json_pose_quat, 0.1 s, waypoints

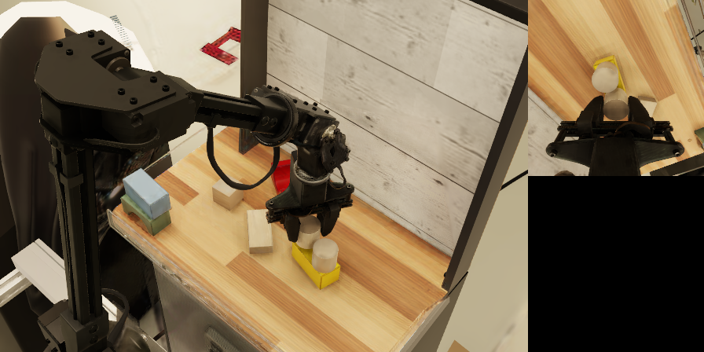R 289 -15 63, 0 0 -100, -84 55 0, 28. Camera -99 -299 677, 50 45 -74, 67 -74 0
{"arm": {"position": [0.289, -0.015, 0.063], "rotation": [0.001, -0.476, 0.879, -0.002], "gripper": 0.028}}

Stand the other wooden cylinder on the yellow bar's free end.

{"arm": {"position": [0.288, -0.018, 0.054], "rotation": [-0.002, -0.476, 0.879, 0.000], "gripper": 0.000}}
